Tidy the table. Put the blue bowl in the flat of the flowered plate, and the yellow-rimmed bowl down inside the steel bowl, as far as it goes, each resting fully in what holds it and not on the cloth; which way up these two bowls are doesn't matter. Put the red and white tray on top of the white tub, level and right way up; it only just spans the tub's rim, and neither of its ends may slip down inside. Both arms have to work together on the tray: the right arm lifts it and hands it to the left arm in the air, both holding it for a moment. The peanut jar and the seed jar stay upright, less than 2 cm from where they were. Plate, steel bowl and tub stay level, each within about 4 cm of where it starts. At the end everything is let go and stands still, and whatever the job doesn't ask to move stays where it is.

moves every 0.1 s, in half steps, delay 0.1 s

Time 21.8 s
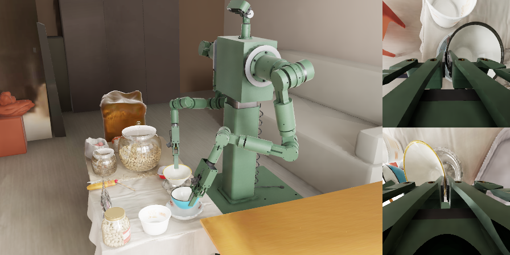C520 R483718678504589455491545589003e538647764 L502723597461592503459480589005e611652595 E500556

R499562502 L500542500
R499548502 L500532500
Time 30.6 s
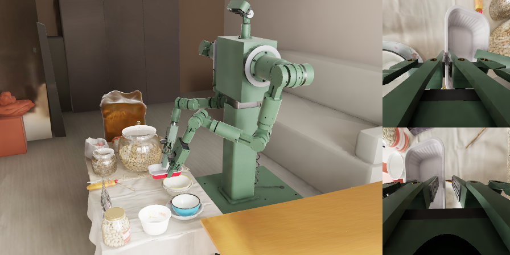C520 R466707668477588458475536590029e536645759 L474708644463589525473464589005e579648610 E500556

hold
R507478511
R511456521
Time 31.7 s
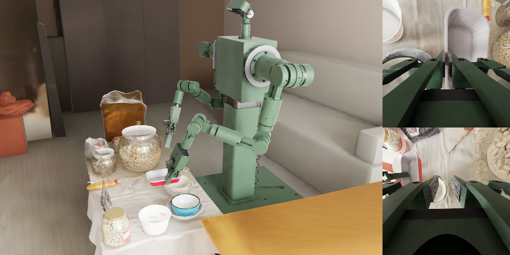C520 R469689694477588458475536590029e541649771 L472711624462589524470463588005e579648600 E500556

R500500500 L487512383500492500496
L487512383500492500496
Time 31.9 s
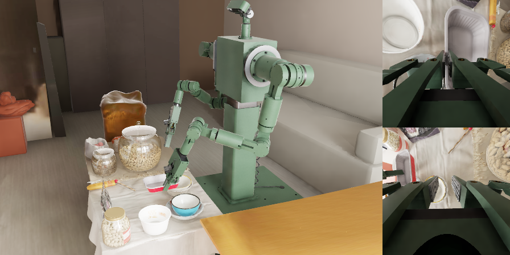C520 R469689694477588458475536590029e541649771 L471712612461589523468463587005e579648594 E500556

L487512383497492501496
L489512383497492501496
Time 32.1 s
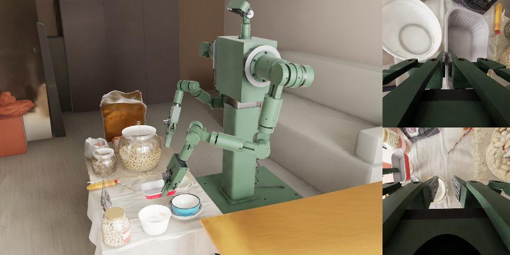C520 R469689694477588458475536590029e541649771 L470713599460589522465464586005e578647588 E500556

L490512386500492500496
L489510390500494500496
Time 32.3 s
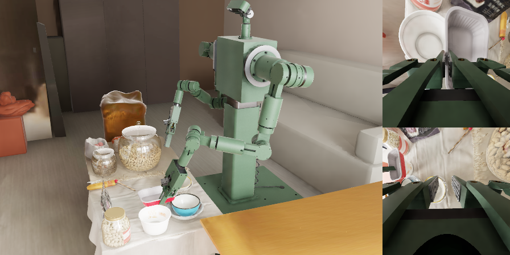C520 R469689694477588458475536590029e541649771 L469715587460589521463464585005e578646582 E500556

L491506418
L495504445500496500496
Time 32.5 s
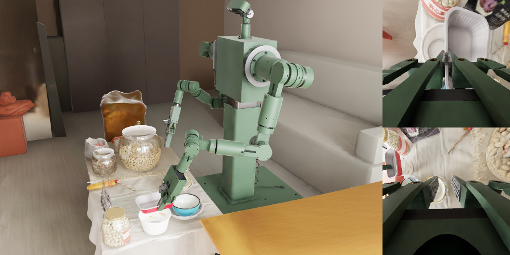C520 R469689694477588458475536590029e541649771 L468715578459589520462464585005e577644578 E500556

L497504473
L500502494
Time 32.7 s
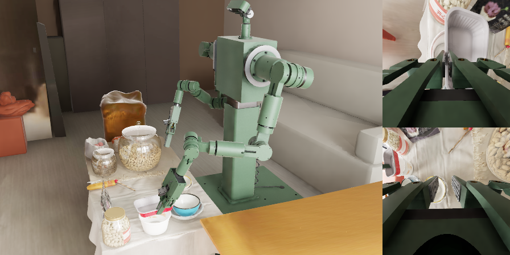C520 R469689694477588458475536590029e541649771 L468716574459589519461464584005e576643576 E500556

hold
hold
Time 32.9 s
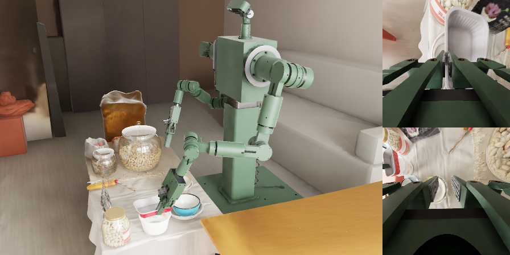C520 R469689694477588458475536590029e541649771 L468716574459589519461464584005e576643576 E500556

L504504495
L508508490
L505512493
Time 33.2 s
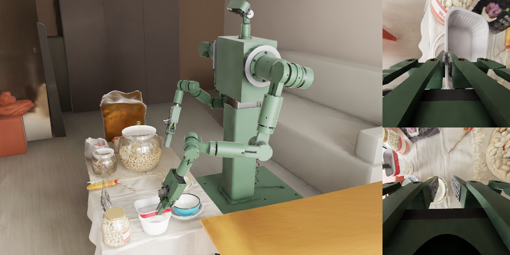C520 R469689694477588458475536590029e541649771 L468716573459589519461464584005e577643576 E500556

L503516499
L502516501
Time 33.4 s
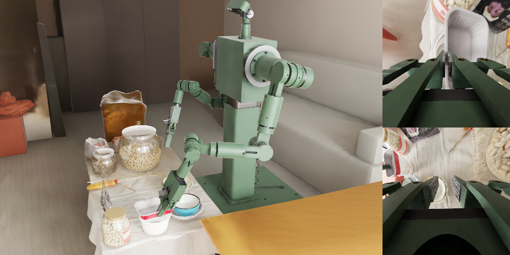C520 R469689694477588458475536590029e541649771 L469718573459589519461464584005e577644576 E500556

L500516500
L500510500
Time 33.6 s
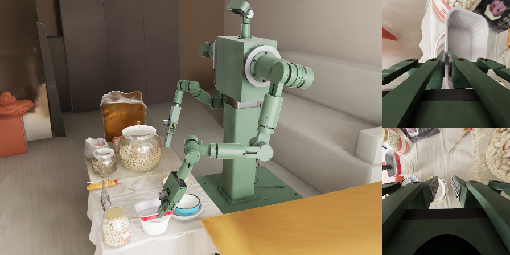C520 R469689694477588458475536590029e541649771 L469720573459589519461464584005e577644576 E500556

hold
hold
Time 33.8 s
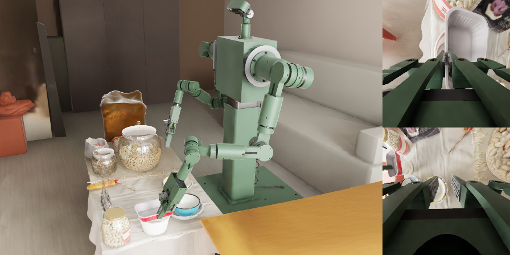C520 R469689694477588458475536590029e541649771 L468720573459589519461464584005e577644576 E500556

hold
L500502500499500502516
L500502500499500502516
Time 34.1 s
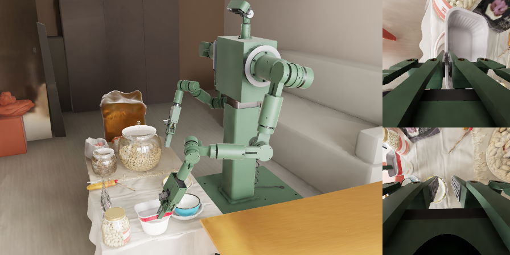C520 R469689694477588458475536590029e541649771 L468720573458589519461464585005e577644576 E500556

L503502499500500500514
hold
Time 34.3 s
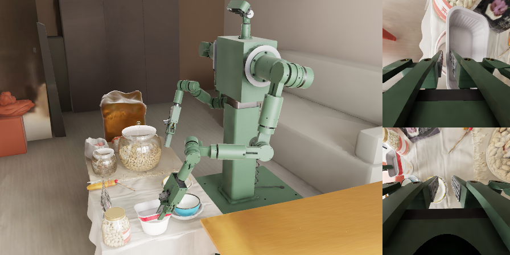C520 R469689694477588458475536590029e541649771 L469720573459589519461464584019e577644576 E500556

hold
hold
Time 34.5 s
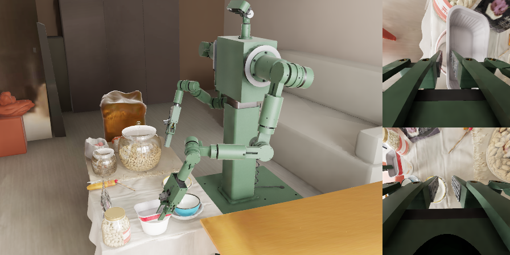C520 R469689694477588458475536590029e541649771 L469720573458589519461463585019e578644576 E500556

hold
L510480497
L518462492
L526444486500500500509
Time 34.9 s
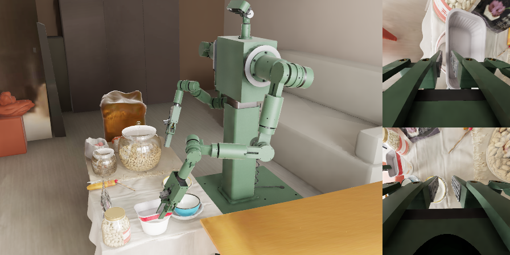C520 R469689694477588458475536590029e541649771 L470716572458589519461464585019e579644575 E500556

L533430484500500500509
L531436486500500500514
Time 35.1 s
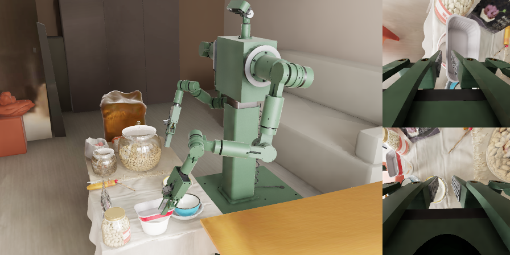C520 R469689694477588458475536590029e541649771 L474708570459589519461464585025e581644574 E500556

L526444488500500500509
L513470492500498500506
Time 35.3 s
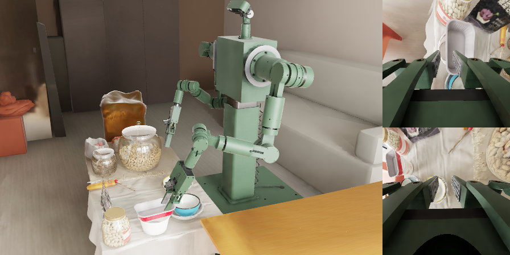C520 R469689694477588458475536590029e541649771 L477702569459589519461464585032e582644573 E500556

L501494496
hold
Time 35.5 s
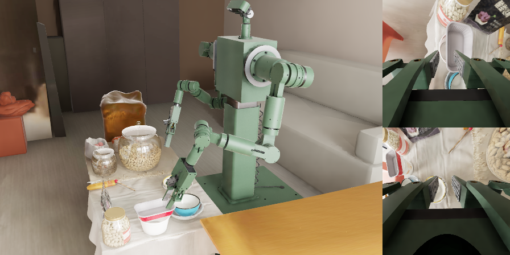C520 R469689694477588458475536590029e541649771 L477701569459589519461464584032e583644572 E500556

hold
hold
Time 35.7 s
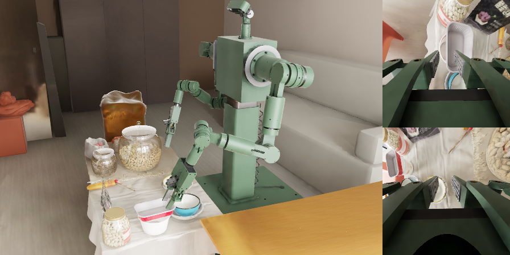C520 R469689694477588458475536590029e541649771 L477701569459589519461464584032e583644572 E500556

hold
hold
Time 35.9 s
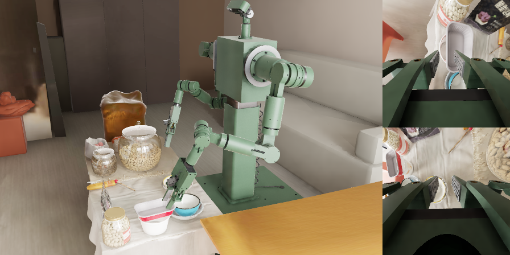C520 R469689694477588458475536590029e541649771 L477701569459589519461464584032e583644572 E500556

hold
hold
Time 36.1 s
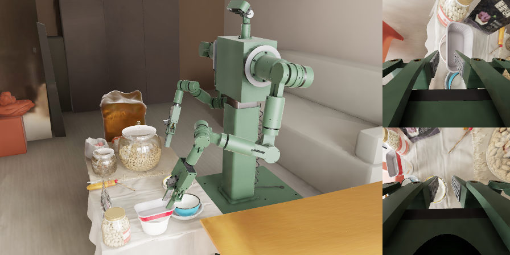C520 R469689694477588458475536590029e541649771 L477701569459589519461464584032e583644572 E500556

hold
hold
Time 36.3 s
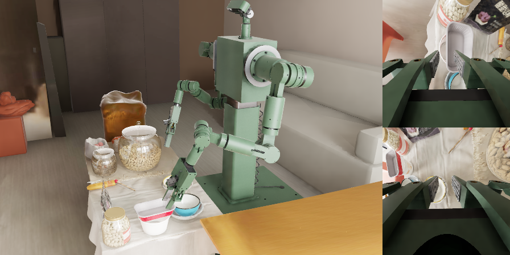C520 R469689694477588458475536590029e541649771 L477701569459589519461464584032e583644572 E500556

hold
hold
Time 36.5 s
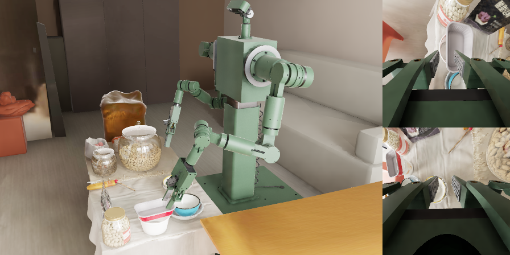C520 R469689694477588458475536590029e541649771 L477701569459589519461464584032e583644572 E500556

hold
hold
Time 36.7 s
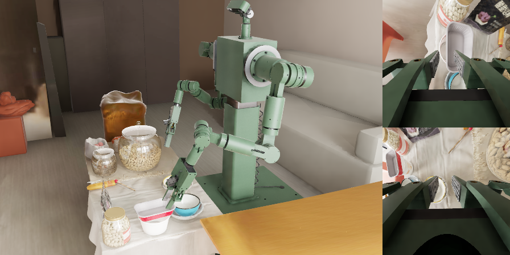C520 R469689694477588458475536590029e541649771 L477701569459589519461464584032e583644572 E500556

done
